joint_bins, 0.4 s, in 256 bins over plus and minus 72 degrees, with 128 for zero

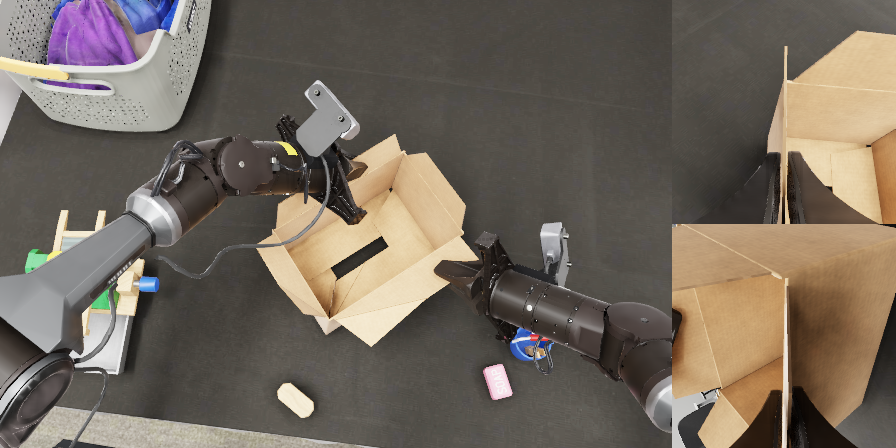R joints 7 88 -37 86 44 -22, 311 -124 153, 40 74 -54, -45 -35 -82, 3. L joints -26 110 -82 -41 30 51, 427 4 177, 42 -58 -70, -76 -64 7, 3. Camera 85 -12 854, 36 4 -93, 12 -99 0

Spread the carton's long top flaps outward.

129 127 127 127 126 129 0 139 137 119 108 151 133 0
